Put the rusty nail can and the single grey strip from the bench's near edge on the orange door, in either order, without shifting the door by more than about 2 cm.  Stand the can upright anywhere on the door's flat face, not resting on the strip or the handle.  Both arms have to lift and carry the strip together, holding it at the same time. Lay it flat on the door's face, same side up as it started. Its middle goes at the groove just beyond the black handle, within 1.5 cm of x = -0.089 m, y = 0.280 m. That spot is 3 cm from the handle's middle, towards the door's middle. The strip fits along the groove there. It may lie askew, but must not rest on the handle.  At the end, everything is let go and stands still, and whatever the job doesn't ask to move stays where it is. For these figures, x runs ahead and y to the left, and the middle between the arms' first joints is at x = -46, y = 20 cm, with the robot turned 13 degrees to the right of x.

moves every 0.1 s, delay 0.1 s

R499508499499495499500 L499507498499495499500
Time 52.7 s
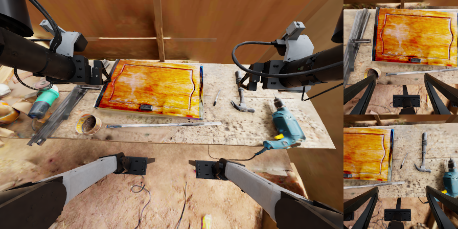C567 R569567305501587548600502495098 L433568314501588547600501496098

R498515498497489497500 L497515495497489497500
R495528497495479494491 L495528490495479495491
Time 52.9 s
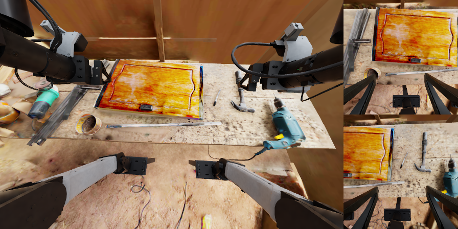C567 R568568305500588547600502496098 L433569314501589546600500498098

R493534496495470492491 L493535486494471493491
R492537496496464492489 L493537485494465492489
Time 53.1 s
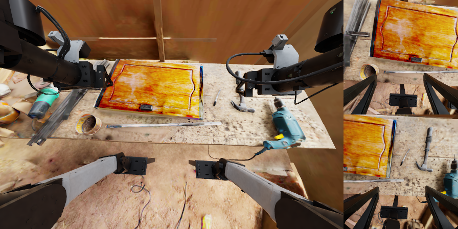C567 R568574304498591542600499506092 L432575312499591542600498507092

R491535497497461491493 L492536486494462492493
R491533498498460491491 L492535488494460492491
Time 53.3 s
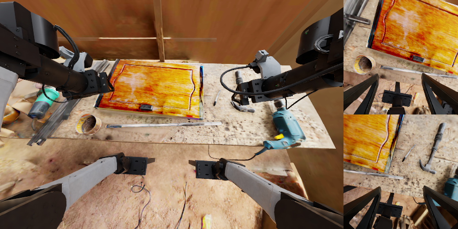C567 R567582302495593535597497522086 L431582309496593537597495524085

R490533499497459491494 L491536487494459492494
R491534499496458491491 L492535486494459492491
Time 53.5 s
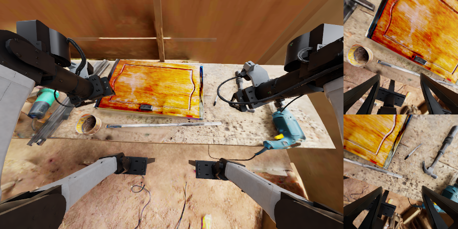C567 R567588301493595531592494540080 L430588307493595531591493542080

R490536499495458492494 L492535486494459492494
R490539498494458492491 L492535485494459492491
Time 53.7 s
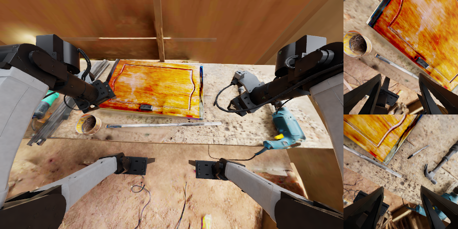C567 R566593300491596526582492557074 L429595305492596525581492558075

R491541497493458491494 L492537485493459492493
R492540496493458490491 L491539484492459492491
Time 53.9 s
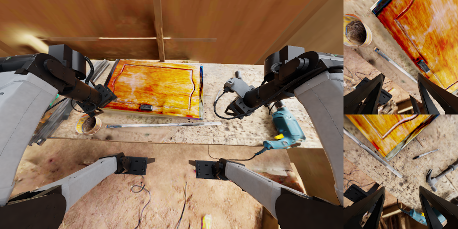C567 R564600300489597520569493572069 L429600303492598520568491572069

R494541496493459490494 L491541484491459492494
R495545495492459490490 L491546484490459492490
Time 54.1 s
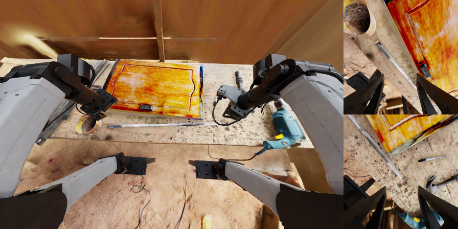C567 R563606299490599514553494585064 L427606301492599515553491584064

R495549495492460490493 L493549483490459491493
R496554495493463491491 L495553484491463492491
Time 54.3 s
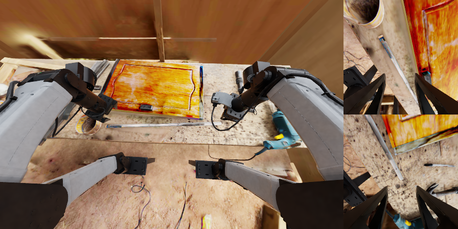C567 R562614298492599507535496594057 L425614299493599509535494593057

R496556496494467492494 L497555486492467492494
R499553499496476494494 L499553491495476494494
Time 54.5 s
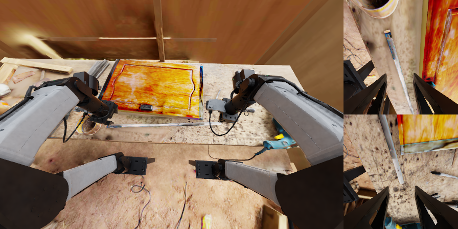C567 R561623297496600502517499598052 L424623296496600502518499598052

R499549502498483495500 L500549495498483496500
R500537504500489497500 L501537499500490497500
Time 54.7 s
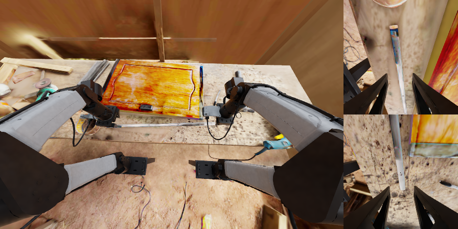C567 R561631296498600498506502600048 L424631295498600498506502600049

R500528503501493498500 L500527501501494498500
R500515503501496499500 L500515501500496499500
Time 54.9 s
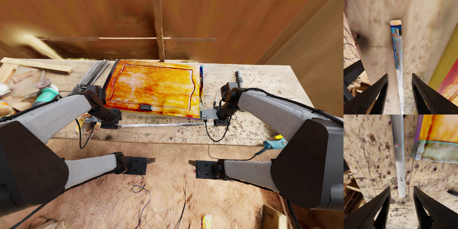C567 R561637296500600498501502600048 L424637295499600499502501600048

R499508501 L501508498499497499500
R498504498 L503504494498498498500
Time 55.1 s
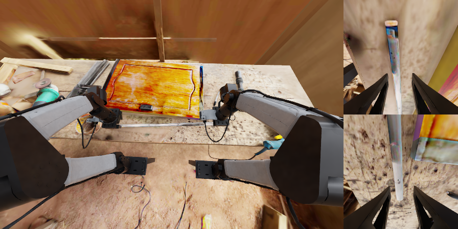C567 R561639298501600500500500600048 L423639296499600501501499600048

R498503495497498500500 L504504491496498498500
R498503493497498501500 L504504490496498498500
